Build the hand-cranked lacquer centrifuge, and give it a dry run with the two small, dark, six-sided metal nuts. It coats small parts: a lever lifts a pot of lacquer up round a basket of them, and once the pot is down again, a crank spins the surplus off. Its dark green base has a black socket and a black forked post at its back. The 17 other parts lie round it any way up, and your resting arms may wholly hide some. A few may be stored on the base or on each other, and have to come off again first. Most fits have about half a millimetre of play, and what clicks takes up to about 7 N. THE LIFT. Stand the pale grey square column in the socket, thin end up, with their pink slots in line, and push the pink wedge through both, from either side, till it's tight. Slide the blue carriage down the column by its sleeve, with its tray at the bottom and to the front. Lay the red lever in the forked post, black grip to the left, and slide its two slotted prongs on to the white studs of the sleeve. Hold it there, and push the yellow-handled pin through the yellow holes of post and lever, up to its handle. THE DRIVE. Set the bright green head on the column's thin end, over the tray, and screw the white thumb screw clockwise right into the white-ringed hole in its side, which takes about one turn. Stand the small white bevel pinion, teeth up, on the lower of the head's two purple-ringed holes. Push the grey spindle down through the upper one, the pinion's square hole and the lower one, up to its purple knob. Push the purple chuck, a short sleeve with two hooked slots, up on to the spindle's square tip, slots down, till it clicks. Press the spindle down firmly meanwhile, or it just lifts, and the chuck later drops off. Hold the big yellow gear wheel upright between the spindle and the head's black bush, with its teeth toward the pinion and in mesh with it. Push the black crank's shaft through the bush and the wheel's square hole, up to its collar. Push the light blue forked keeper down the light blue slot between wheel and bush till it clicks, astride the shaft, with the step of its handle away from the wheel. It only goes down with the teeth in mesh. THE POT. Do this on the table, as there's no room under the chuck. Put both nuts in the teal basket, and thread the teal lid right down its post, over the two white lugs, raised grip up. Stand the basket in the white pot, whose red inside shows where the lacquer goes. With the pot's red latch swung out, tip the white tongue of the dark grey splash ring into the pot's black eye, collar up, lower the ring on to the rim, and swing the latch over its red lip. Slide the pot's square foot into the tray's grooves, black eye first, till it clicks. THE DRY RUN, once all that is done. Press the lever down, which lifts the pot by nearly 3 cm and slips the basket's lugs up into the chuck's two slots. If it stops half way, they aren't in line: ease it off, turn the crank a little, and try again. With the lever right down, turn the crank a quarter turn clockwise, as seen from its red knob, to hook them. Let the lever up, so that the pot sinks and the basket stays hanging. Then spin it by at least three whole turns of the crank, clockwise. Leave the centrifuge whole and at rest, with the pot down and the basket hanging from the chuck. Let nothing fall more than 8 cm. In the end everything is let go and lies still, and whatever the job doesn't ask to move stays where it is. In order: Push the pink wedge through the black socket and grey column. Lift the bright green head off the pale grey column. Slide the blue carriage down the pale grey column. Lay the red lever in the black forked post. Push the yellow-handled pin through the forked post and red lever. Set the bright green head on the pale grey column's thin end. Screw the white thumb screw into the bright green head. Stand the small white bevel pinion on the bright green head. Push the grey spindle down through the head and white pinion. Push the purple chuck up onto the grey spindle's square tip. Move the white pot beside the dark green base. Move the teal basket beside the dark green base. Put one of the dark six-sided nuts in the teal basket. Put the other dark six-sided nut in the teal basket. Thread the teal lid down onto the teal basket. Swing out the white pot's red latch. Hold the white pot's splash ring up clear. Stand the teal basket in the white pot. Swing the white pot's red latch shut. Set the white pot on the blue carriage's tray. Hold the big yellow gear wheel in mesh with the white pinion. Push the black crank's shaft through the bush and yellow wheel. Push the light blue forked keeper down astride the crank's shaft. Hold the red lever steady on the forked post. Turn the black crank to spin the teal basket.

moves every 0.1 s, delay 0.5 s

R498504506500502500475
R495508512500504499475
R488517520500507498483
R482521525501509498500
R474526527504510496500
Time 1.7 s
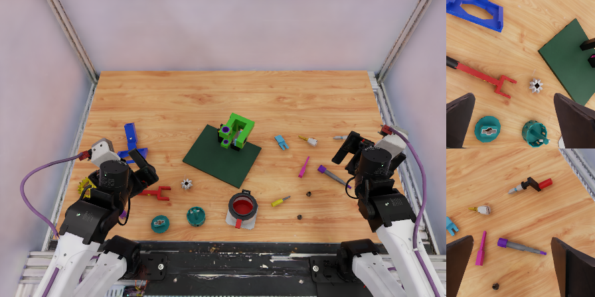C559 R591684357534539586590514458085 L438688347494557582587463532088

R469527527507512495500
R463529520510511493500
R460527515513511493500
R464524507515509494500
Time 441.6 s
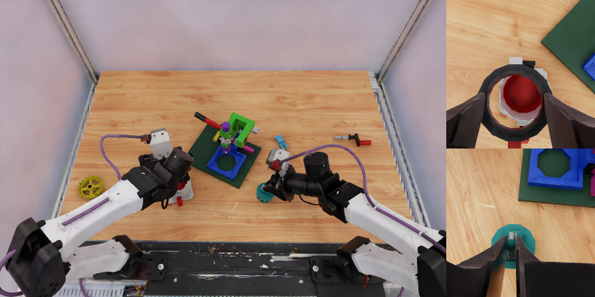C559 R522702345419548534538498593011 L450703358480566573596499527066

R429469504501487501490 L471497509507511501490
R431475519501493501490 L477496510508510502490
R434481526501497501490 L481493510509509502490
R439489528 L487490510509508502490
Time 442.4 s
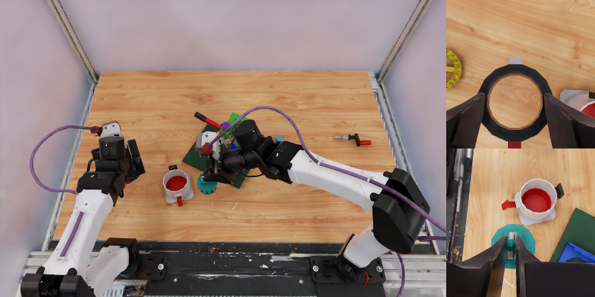C559 R477687345412548502501499600011 L422703360478568570596501529066

R480523505 L504490508506504500490
R490518502499503500490 L503490508505503500490
R492511502 L503491507505503499490
R493505501 L503491507505503499490
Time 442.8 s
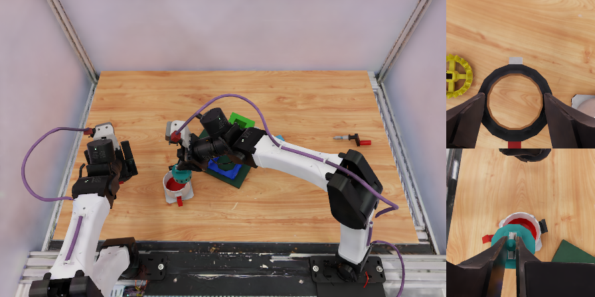C559 R460690353413549500499498600011 L418702361479566573596501527066

R494501501 L502492505504502499490
R494498501 L500495503
R494497501 L499498501
R495498500
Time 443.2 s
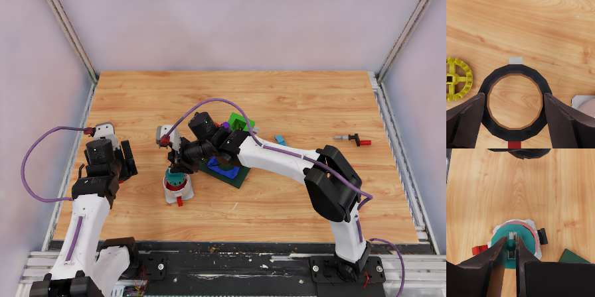C559 R457698354414551499499500600011 L418702362480564574597501525066

R495498500
R496498500
R497499500
R498499501
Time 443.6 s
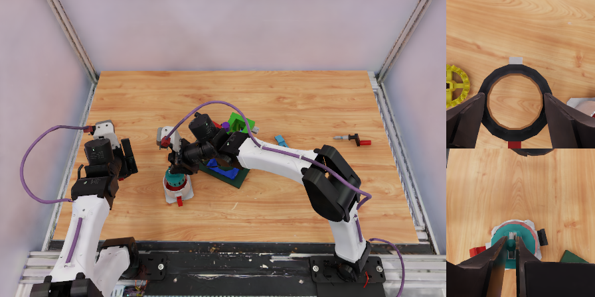C559 R457699355413550499499500600011 L419700363482562577597500523066

R499499501
hold
R499498501
R500498500
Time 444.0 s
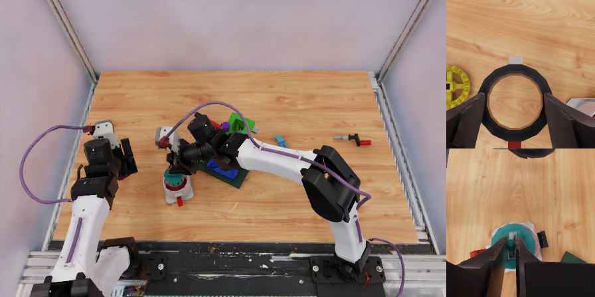C559 R456699354413550501501500600011 L419700363482562577597499523066

R500498500
R500498500
R500498500
R499498500
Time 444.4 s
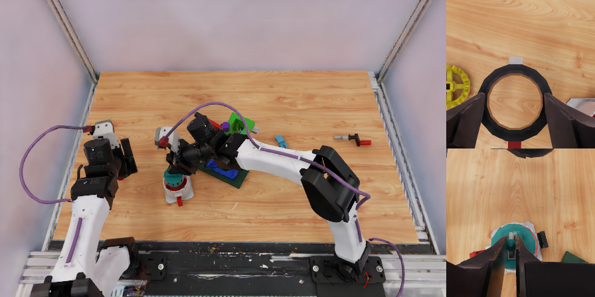C559 R456699355413550501502500600011 L419700363482562577597499523066

R500498500
R500498500
hold
R500498500
R500498500
hold
R499498500
hold
R500501502
R501503503500499500490
R501505504
R502508503500499499490
R501511502
R501512501500497499490
R501510501
R501509501
R501506501
R501505501
R502504501
R502505501
R502504501
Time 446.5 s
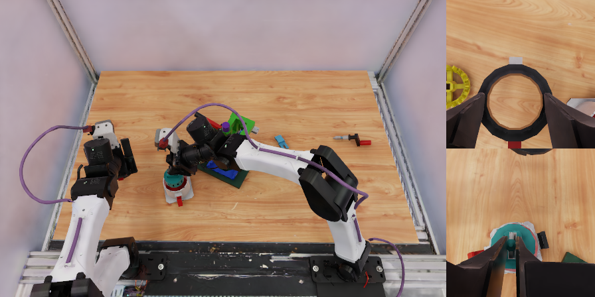C559 R456701355414551501501500600011 L419700363482562577597499523066

R502504501
R501503501
hold
hold
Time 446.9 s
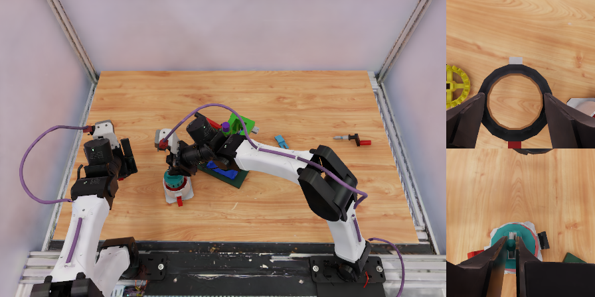C559 R456701354414550500499500600011 L419700363482562576597499523066

hold
hold
hold
R500502498
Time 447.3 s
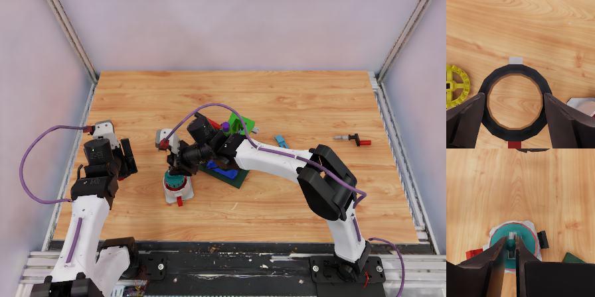C559 R456702355414551499499500600011 L419700363482562576597499523066

R499503496
R499505496
R499508496
R501508497
R501507497
R501506498
R501505497
R501505497
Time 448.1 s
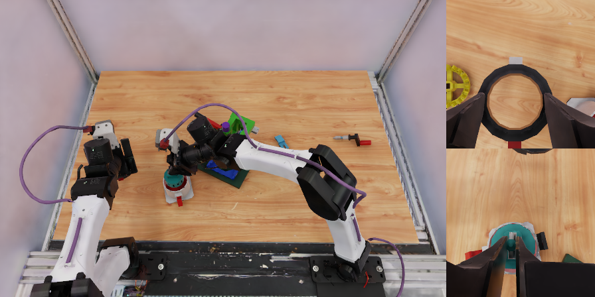C559 R456702355413550499499499600011 L419700363482562576597499523066

R501505498
R501503499
hold
hold
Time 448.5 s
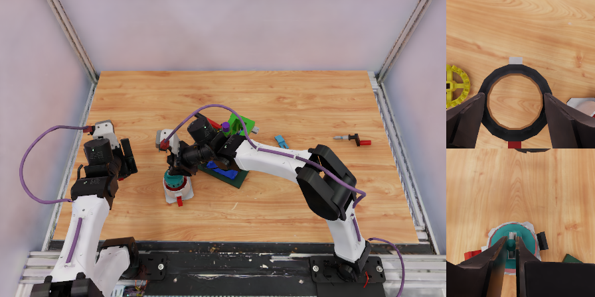C559 R456702355413550499499499600011 L419700363482562576597499523066

hold
hold
hold
R499506500
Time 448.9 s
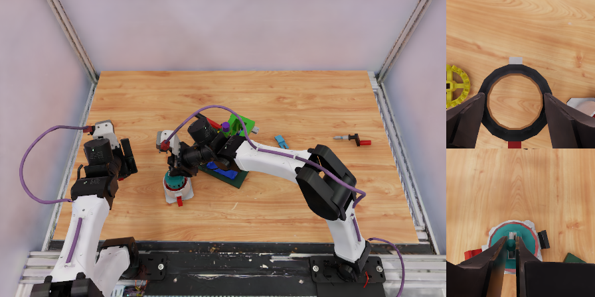C559 R456703355414550499499500600011 L419700363482562576597499523066

R499510501
R499515500
R499517500
R499516500
R498513501
R497507502
R497505502
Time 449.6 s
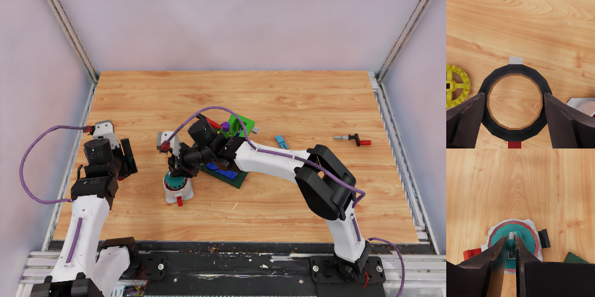C559 R456706355414551499499500600011 L419700363482562576597499523066

R497505502
R498506501
R498509500
R498509500
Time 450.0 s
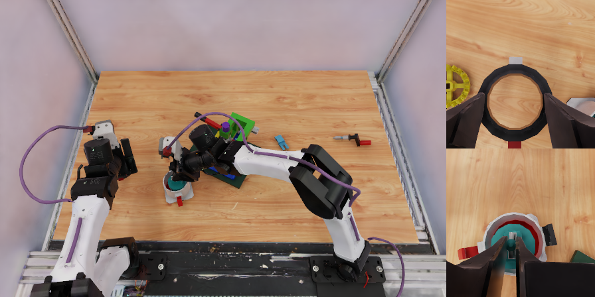C559 R457712354414552499499501600011 L419700363482562576597499523066

R498508501
R498505501
R498502501
hold
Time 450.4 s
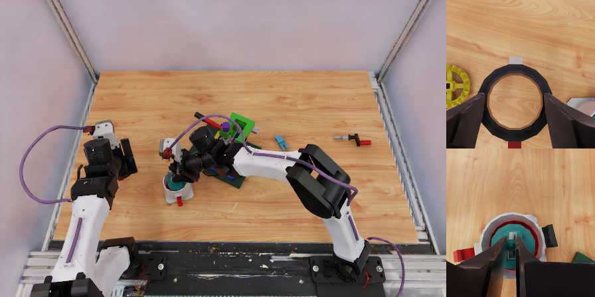C559 R456714354414551499499500600011 L419700363482562576597499523066

hold
hold
hold
hold
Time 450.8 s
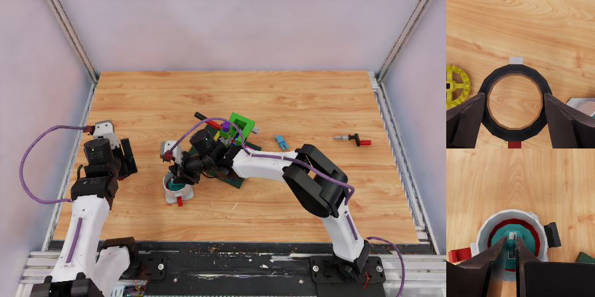C559 R456716355414551499499500600011 L419700363482562576597499523066

R499503499
R500506498
R500505498
R501504499
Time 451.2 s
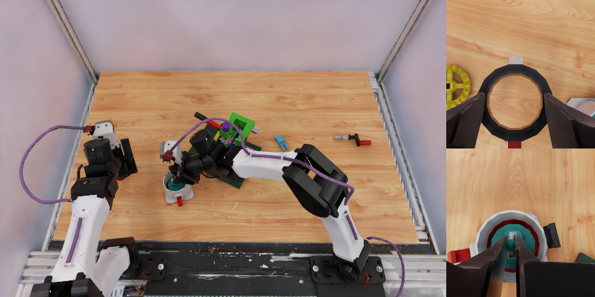C559 R456716355414551499499500600011 L419700363482562576597499523066

hold
hold
hold
R500501499499500499516
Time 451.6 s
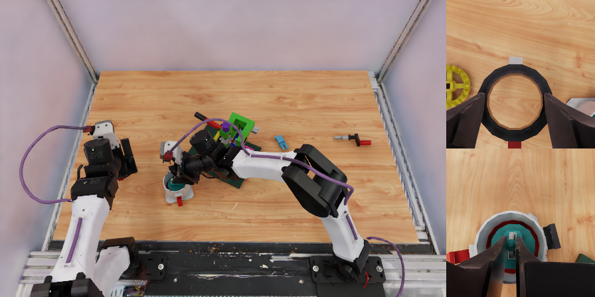C559 R456717354414551499499500600011 L419700363482562576597499523066

R500501500499500499516
R500501500499500499515
hold
hold
hold
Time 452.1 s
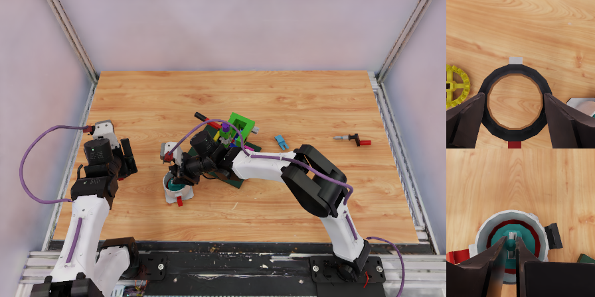C559 R456717354414550500499500600011 L419700363482562576597499523066

hold
hold
hold
R499498500
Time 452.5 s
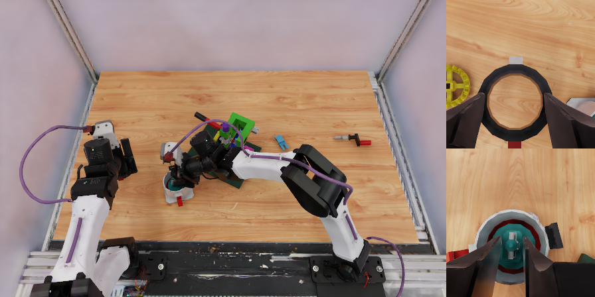C559 R456717354414551499499500600026 L419700363482562576597499523066

hold
hold
hold
R500490500 L501500500
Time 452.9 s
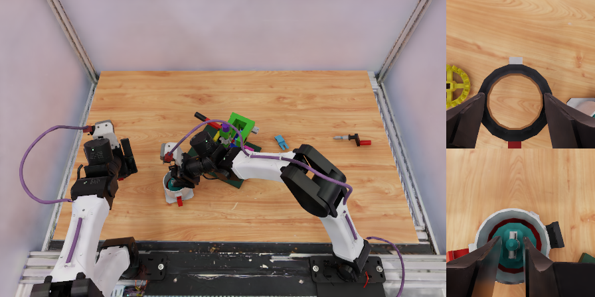C559 R456718354414551499499500600026 L419700363482562576597499523066

R501480499499500500500
R500462498
R500445497500499502500
R503424501504495510500
R506406504508491518500
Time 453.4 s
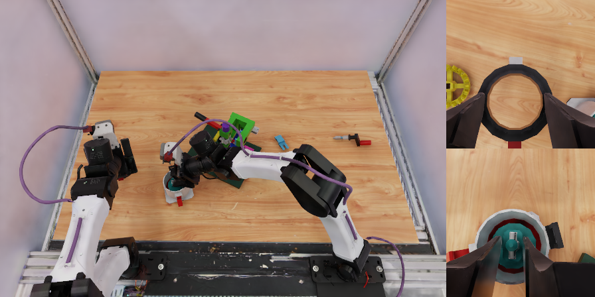C559 R456717354414551499499501600026 L419700363482562576597499523066

R512396506513487525500 L506500500498498500490
R517392509516484529500 L510499499497496498490
R523393508520483530500 L520499498496495497490
R526394503524481531500 L525500496494493497490
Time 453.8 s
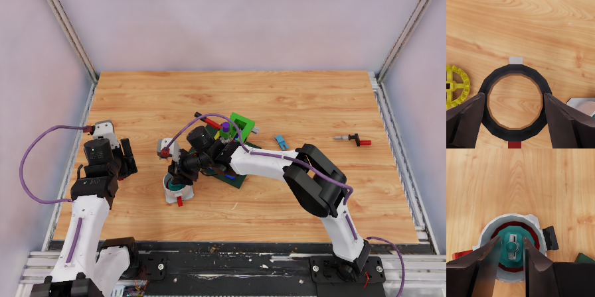C559 R455710355415552498499502600026 L419700363482562576597499523066

R533397496526481530500 L533502492493491497490
R539401492528481528500 L538501489493490498490
R555421498522489522500 L541501486496489500490
R567443505515496516500 L541501483498489502490
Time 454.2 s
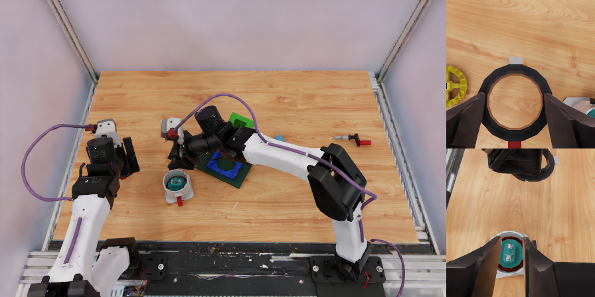C559 R458684358406533494491493599026 L423698363483562577597498523066

R576477516502507507500 L537503481501490503490
R578500524492514502500 L533504482504490504490
R576518524482519499500 L526511483506491504490
R574527522477522498500 L523516485508492504490
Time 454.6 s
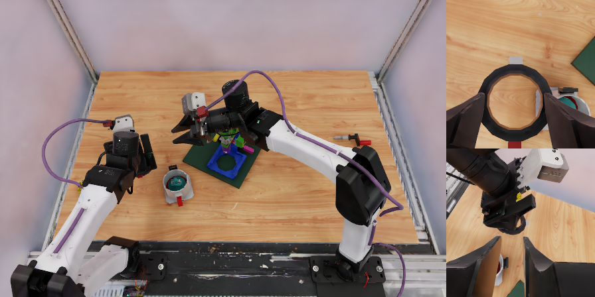C559 R470654361401508485484467593026 L441698362486568572597497522066

R574530517474523499500 L512523489507494504490
R574530514474525500500 L503531491505495504490
R575532510474527502500 L494531495503495504490
R574534506473528503500 L492524499503495504490
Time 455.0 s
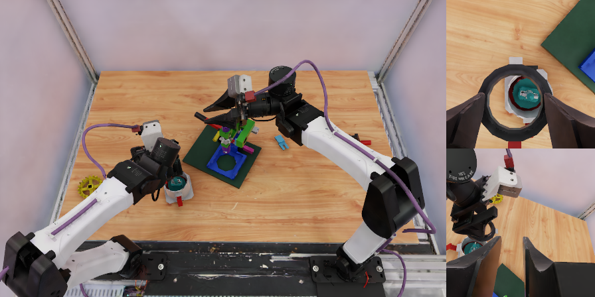C559 R491652369400505499497470596026 L456699357486567573598497521066

R570534501474528505500 L493514502504496503490
R566532499476527506500 L493509501503497503490
R557529495479525507500 L492506500503497503490
R551527494482523507500 L491506499502497504490
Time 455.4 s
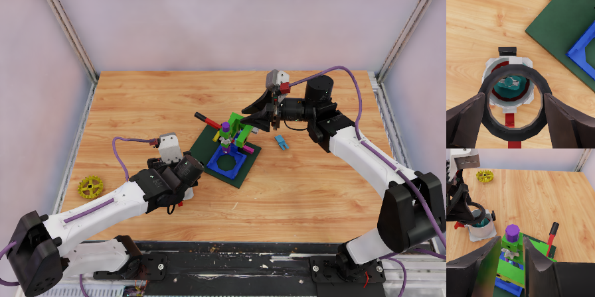C559 R515662375403510521521497598026 L461706353484564575598498522066

R541523493485520506500 L490506499502498504490
R536520493488518506500 L490507498501498505490
R527514494492514504500 L491506498501498504490
R522512494494511503500 L494502500501499503490
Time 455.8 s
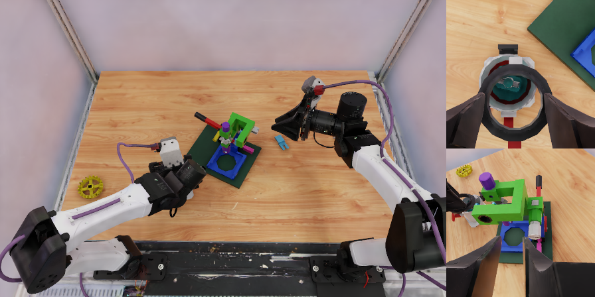C559 R536673375412515545547523585026 L462708354484563576597497523066

R514507496497507502500 L497501500
R509506497498505501500
R505507497499503500500
R504506497
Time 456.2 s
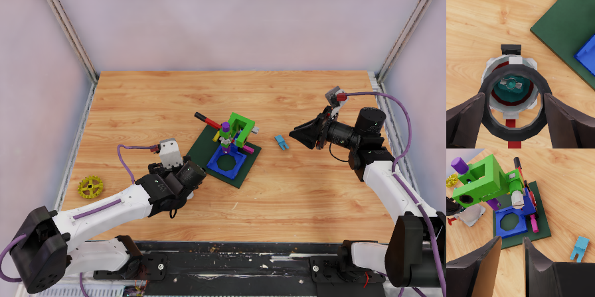C559 R548679373420518558560538571026 L460709353481562576597499525066

R504506497
R504506497
R504505498
R503502499
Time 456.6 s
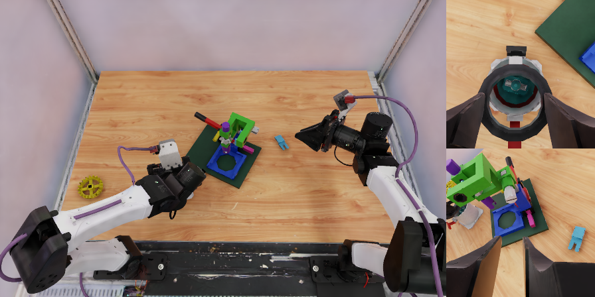C559 R550679373423518561562540567026 L459709354480561577597500526066

R502500500
hold
hold
hold
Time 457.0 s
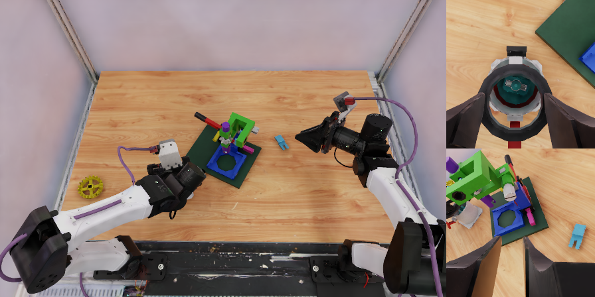C559 R551681372423519561563541566026 L459709354480561577597500526066

hold
hold
hold
L499503501
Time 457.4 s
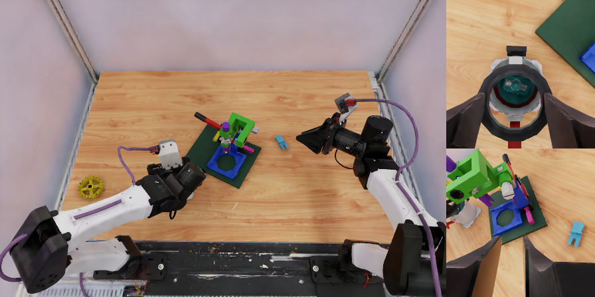C559 R551681372424518562564541566026 L459709354480561577597500525066

L499505503
L498506504
L499506505
L499506506
L500505505
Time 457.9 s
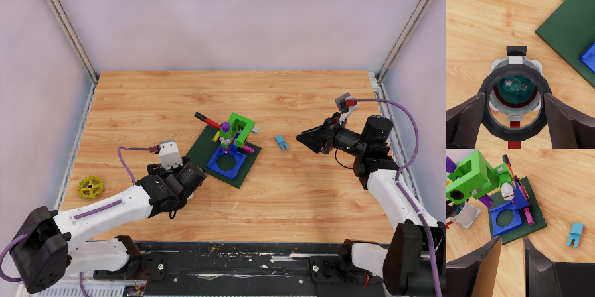C559 R551681372424518562564540566026 L459710353480561577597500525066

L501504504
L502502503
L501501502
hold
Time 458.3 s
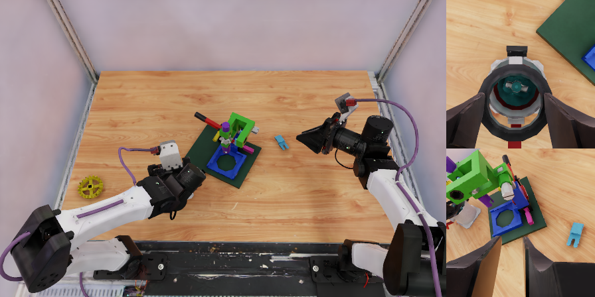C559 R551681372424518562564540566026 L459711354480560577597501525066

hold
hold
hold
hold
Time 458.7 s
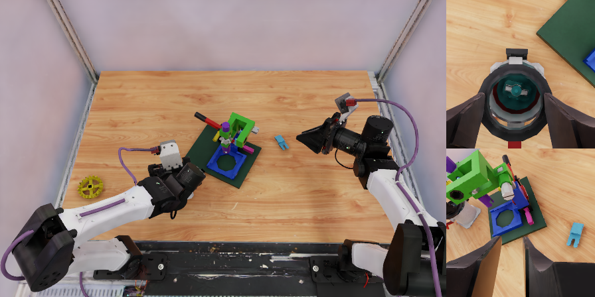C559 R551681372424518562564540566026 L459712355480560577597501525066

hold
hold
hold
L500500501
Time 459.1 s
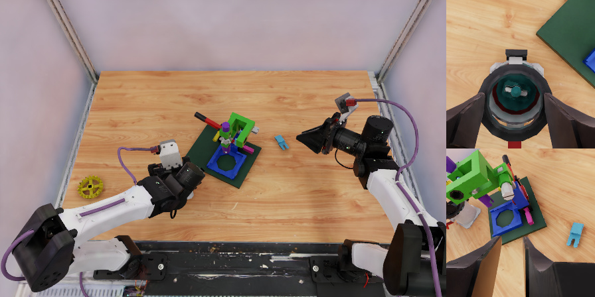C559 R551681372424518562564540566026 L459712355480561577597500525066

L500500502
L500500504
L499500505
L499500505
L500500503
hold
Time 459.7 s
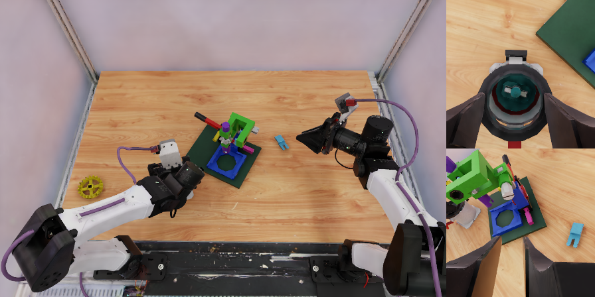C559 R551681372424518562564540566026 L459712356480561577597500525066

hold
hold
L500500502
L499500504
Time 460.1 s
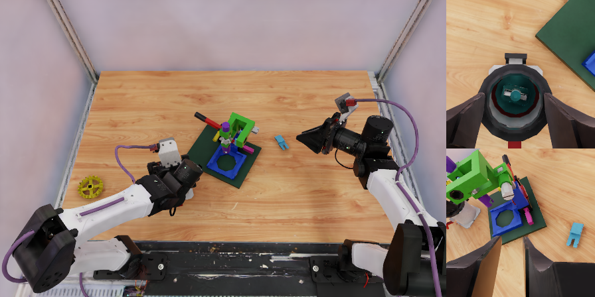C559 R551681372424518562564540566026 L458712357481562576597499525066

L499500503
L499499502
hold
hold
L500500500502501501490
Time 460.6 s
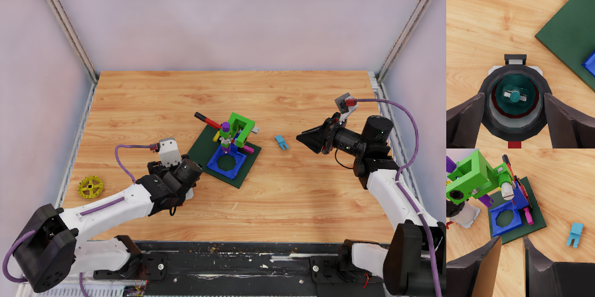C559 R551681372424518562564540566026 L459712357481561577597500524066

L501501499505501502490
L501502499507500502490
L500502498509500502490
L500503497509500502490
L499503497510500502490
L499502498507500502490
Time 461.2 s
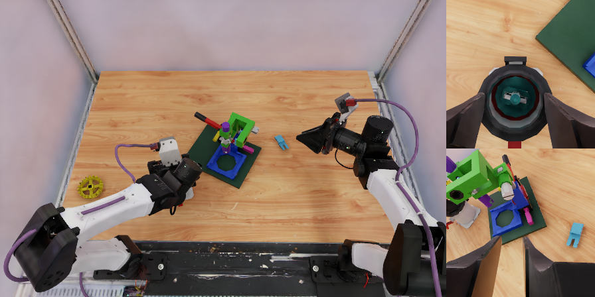C559 R551681372424518562564540566026 L458713358480560578597500524066

L499501498504500501490
L499501499
hold
hold
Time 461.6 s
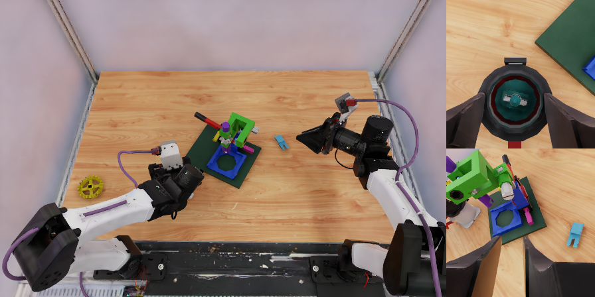C559 R551681372424518562564540566026 L458713357479552583597500524066

hold
L499501498
L499501498
hold
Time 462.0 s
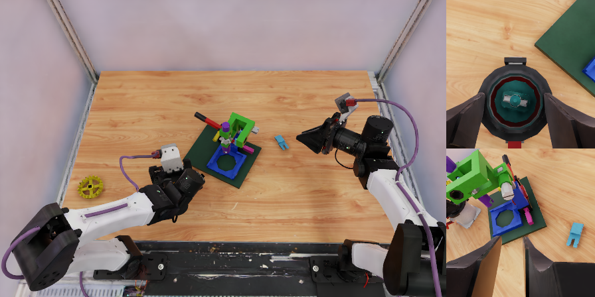C559 R551681372424518562564540566026 L458713357479551584597500524066

hold
hold
hold
L499501499500499500516
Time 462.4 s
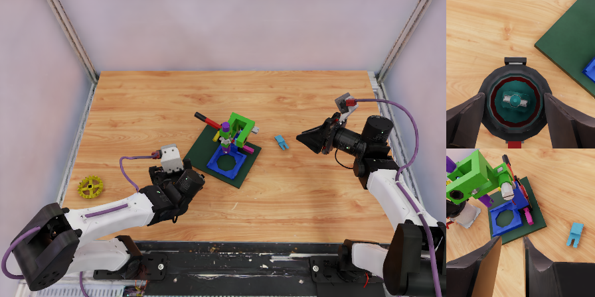C559 R551681372424518562564540566026 L458713357479550584597500524066

L499501499500499500516
L499500499500499500514
hold
hold
hold
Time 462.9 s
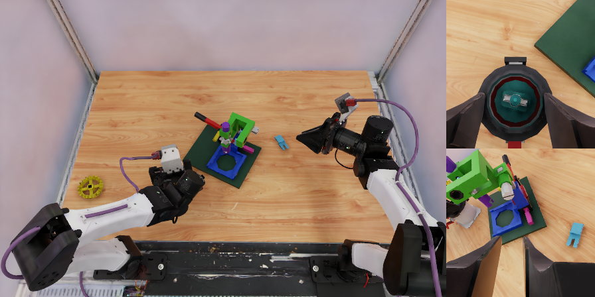C559 R551681372424518562564540566026 L458713357480550584597500524066

hold
hold
hold
hold
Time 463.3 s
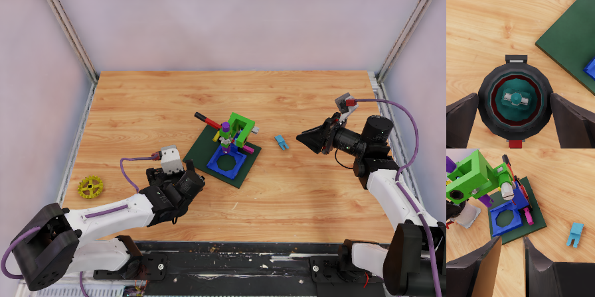C559 R551681372424518562564540566026 L458714357479550584597500524080

L501499501
hold
hold
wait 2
L501499501
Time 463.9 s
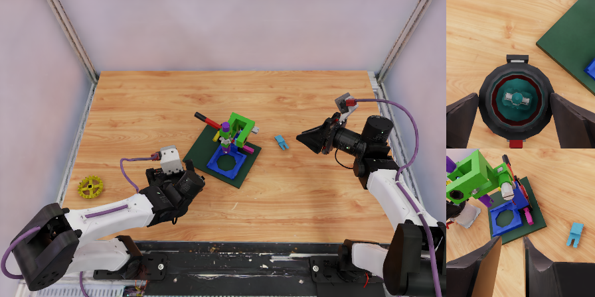C559 R551681372424518562564540566026 L458714357479550584597500525080

L501499501
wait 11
L500490501500500501500
L499481500
L498470497498499500500
L496465492498498499500
L501483474494498498500
L507506457490498498500
L506524445488498500500
